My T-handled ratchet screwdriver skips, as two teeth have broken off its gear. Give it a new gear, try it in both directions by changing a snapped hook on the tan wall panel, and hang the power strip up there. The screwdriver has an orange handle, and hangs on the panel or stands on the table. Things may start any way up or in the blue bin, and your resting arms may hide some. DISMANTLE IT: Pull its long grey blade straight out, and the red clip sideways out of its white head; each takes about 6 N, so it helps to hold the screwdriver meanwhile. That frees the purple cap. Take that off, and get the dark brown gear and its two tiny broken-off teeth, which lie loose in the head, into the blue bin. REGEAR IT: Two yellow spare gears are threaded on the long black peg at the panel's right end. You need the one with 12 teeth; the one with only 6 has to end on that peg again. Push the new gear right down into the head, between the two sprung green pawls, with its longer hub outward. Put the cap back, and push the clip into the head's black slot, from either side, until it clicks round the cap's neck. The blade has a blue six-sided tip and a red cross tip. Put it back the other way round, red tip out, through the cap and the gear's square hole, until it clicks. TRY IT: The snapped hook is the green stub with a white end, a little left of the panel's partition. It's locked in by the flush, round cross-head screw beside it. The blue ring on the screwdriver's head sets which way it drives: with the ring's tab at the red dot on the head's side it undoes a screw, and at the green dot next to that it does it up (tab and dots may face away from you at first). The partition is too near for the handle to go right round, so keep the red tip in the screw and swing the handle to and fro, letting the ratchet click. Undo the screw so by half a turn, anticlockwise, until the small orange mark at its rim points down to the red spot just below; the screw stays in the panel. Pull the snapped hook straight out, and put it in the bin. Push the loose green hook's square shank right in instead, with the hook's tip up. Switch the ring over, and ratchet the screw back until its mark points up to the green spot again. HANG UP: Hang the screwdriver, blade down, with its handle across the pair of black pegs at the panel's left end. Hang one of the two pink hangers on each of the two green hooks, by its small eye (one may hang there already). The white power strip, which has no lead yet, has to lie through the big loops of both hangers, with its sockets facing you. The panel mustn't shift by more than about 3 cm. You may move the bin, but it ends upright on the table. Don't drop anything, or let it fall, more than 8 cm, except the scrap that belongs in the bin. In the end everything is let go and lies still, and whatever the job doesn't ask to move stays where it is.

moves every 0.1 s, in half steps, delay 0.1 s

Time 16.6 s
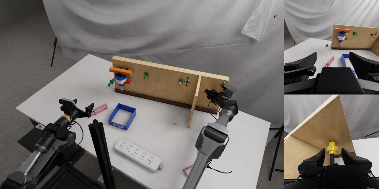C544 R597709466497551586583550474050 L425703449538519591593492463100

R496498502
R496500502
hold
hold
R498500499500500500460
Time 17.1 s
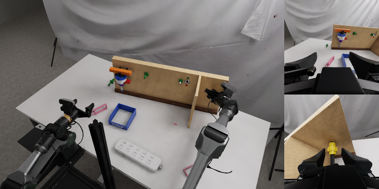C544 R597709466497551586583550473050 L425703449538519591593492463100

R498500499500500500460
R497500501500500500466
R501502498500502500470
R501502498500502500470
R501502498500500500470
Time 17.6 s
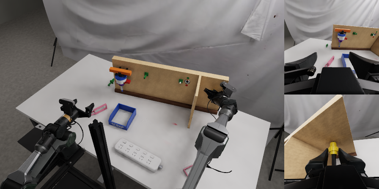C544 R597709467498550586583550473031 L425703449538519591593492463100

hold
hold
hold
hold
R490504473 L511476509509506512460
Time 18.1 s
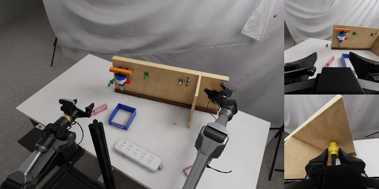C544 R597709467498550586583549474031 L425703449538519591593492463100

R484504449 L519450519517512526460
R480506432 L545422527530524536460
R478506428 L566406530535532542474
R478506428 L590412526538542541487
R478506428 L603422520537546539500
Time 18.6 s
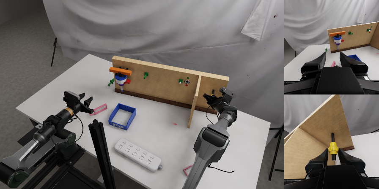C544 R593709454497550587583550474031 L434691453548516586584519450041

R478506428 L617440507534552537500
R480504428 L624452500532554533500
R487504452 L628468486528558531500
R493502477 L629482475525562529500
R481506465496496495490 L629498461520564526500
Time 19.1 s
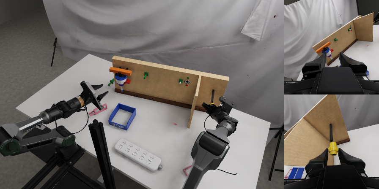C544 R590711442499552586583549472031 L458683454572516568553550432040

R469506439495494490490 L630512447513568524500
R462526435481486473490 L621524438510568522500
R465542446471482455490 L612532430505566522500
R474546459465478442490 L595536427505562519500
R473544463465472434490 L581540427503556518500
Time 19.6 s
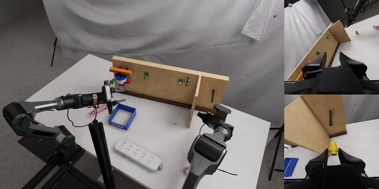C544 R583718430503564577592528473031 L483689442591528531507562422040

R482530468471470431490 L550526451500536512500
R489518472476470432490 L525510473498518503500
R493504480482470429490 L511500490497506501500
R492494486487468429490 L508498495
R490480494491464429490 L508498495
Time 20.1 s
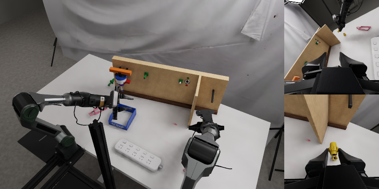C544 R579724423519573566598479495031 L488693436593533517492563423040

R487470502496462430490 L507498497
R479460511501460428490 L504498498
R472454516504458430490
R459446522510456433490
R448440525515454437490
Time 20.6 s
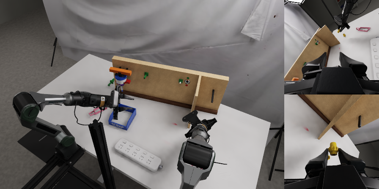C544 R574719423530563572575438523031 L489693436593533517492562422040

R432436527522450441490
R420432529524448444490
R407432531526446448490
R397430532530444450490
R390432532531442453490
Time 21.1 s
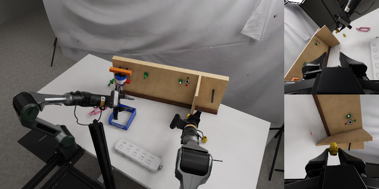C544 R558710428521543588534413535031 L489693436593533516492562422040

R383432532532438454490
R374436532532436458490
R368440530533434461490
R362448527531434465490
R360454528528432468490
